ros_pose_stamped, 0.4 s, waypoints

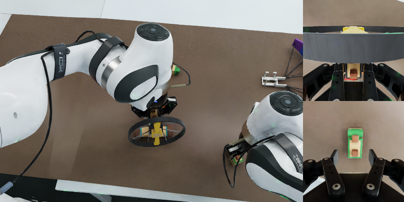R 267 -255 68, -1 0 -100, 44 -90 -1, 60. L 325 38 160, -9 -1 -100, -24 97 1, 32. Camera -7 8 859, 49 6 -87, 10 -99 -1
right_pose: {position: {x: 0.2674, y: -0.2550, z: 0.0680}, orientation: {x: -0.974, y: -0.227, z: 0.004, w: 0.002}}
right_gripper: {position: 0.0604}
left_pose: {position: {x: 0.3251, y: 0.0384, z: 0.1604}, orientation: {x: 0.122, y: -0.991, z: 0.000, w: 0.046}}
left_gripper: {position: 0.0318}

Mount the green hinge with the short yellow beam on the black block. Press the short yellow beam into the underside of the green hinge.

right_pose: {position: {x: 0.2758, y: -0.2548, z: 0.0651}, orientation: {x: -0.974, y: -0.226, z: -0.002, w: 0.000}}
left_pose: {position: {x: 0.3344, y: 0.0397, z: 0.1356}, orientation: {x: 0.058, y: -0.998, z: -0.019, w: 0.015}}
left_gripper: {position: 0.0003}
